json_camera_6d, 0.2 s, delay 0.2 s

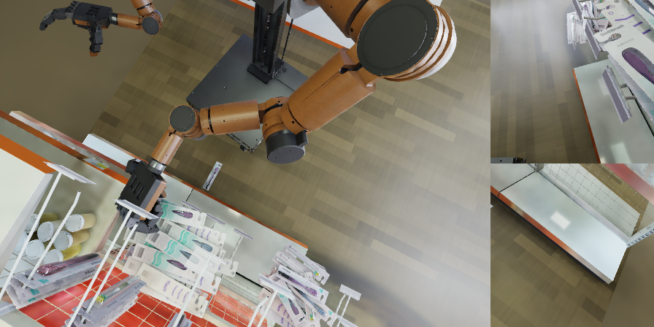R -715 -521 996, -32 75 58, 87 48 -14, 150, tips -94 -46 167, -185 -207 115, -161 -231 111, -37 -91 43, -19 -109 35. L -281 140 737, 34 35 87, -4 93 -36, 74, tips -95 70 153, -120 145 153, -96 166 152, -37 91 43, -18 109 36. Base. Head 24 29. Camera 1605, 0 -18 -98
{"right": {"position": [-0.715, -0.521, 0.996], "rotation": [0.383, -0.457, 0.803, 0.866, 0.479, -0.141], "gripper": 0.150, "thumb": [-0.094, -0.046, 0.167], "index": [-0.185, -0.207, 0.115], "middle": [-0.161, -0.231, 0.111], "ring": [-0.037, -0.091, 0.043], "little": [-0.019, -0.109, 0.035]}, "left": {"position": [-0.281, 0.140, 0.737], "rotation": [0.940, -0.089, -0.330, -0.037, 0.934, -0.356], "gripper": 0.074, "thumb": [-0.095, 0.070, 0.153], "index": [-0.120, 0.145, 0.153], "middle": [-0.096, 0.166, 0.152], "ring": [-0.037, 0.091, 0.043], "little": [-0.018, 0.109, 0.036]}, "base": [0.000, 0.000, 0.000], "head": [0.421, 0.498]}

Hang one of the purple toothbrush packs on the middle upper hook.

{"right": {"position": [-0.715, -0.521, 0.996], "rotation": [0.385, -0.457, 0.802, 0.866, 0.480, -0.142], "gripper": 0.150, "thumb": [-0.094, -0.046, 0.167], "index": [-0.184, -0.207, 0.115], "middle": [-0.161, -0.231, 0.111], "ring": [-0.037, -0.091, 0.043], "little": [-0.019, -0.109, 0.034]}, "left": {"position": [-0.278, 0.143, 0.743], "rotation": [0.940, -0.089, -0.330, -0.037, 0.934, -0.356], "gripper": 0.073, "thumb": [-0.094, 0.070, 0.153], "index": [-0.120, 0.145, 0.153], "middle": [-0.096, 0.166, 0.152], "ring": [-0.037, 0.091, 0.043], "little": [-0.018, 0.109, 0.035]}, "base": [0.000, 0.000, 0.001], "head": [0.418, 0.497]}
